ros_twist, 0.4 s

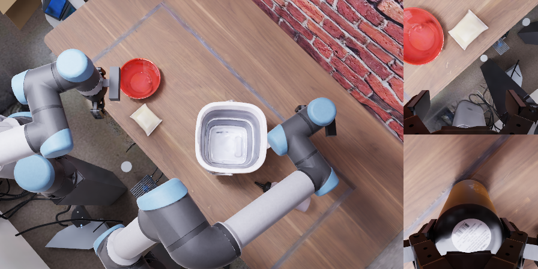R 725 -241 162, 1 0 -100, -67 -74 0, 71. L 324 246 304, -1 -1 -100, -68 -73 2, 85. Camera 316 -197 1465, 12 13 -98, 72 -69 0

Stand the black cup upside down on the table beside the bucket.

right_twist: {linear: {x: -0.001, y: -0.001, z: -0.002}, angular: {x: 0.00, y: 0.00, z: 0.00}}
right_gripper: {position: 0.031}
left_twist: {linear: {x: 0.000, y: 0.000, z: 0.000}, angular: {x: 0.00, y: 0.00, z: 0.00}}
left_gripper: {position: 0.085}
